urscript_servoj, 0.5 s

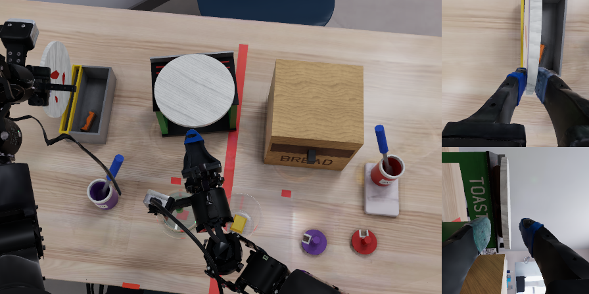R joints 17 6 -70 60 -73 -28 -40, 329 73 170, 93 38 0, 0 0 100, 28. L joints -34 -29 -9 62 -22 -18 77, 387 335 176, 42 2 -91, 4 -100 0, 7. Camera 54 -10 899, 34 4 -94, 12 -99 0
servoj([0.2882, 0.0991, -1.2201, 1.0552, -1.2670, -0.4844, -0.6972]) # right
rq_move(179) # right
servoj([-0.5971, -0.5002, -0.1575, 1.0880, -0.3906, -0.3142, 1.3375]) # left
rq_move(235) # left

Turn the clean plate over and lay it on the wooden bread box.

servoj([-0.6185, -0.4979, -0.1416, 1.0259, -0.3805, -0.3214, 1.2937]) # left
rq_move(255) # left
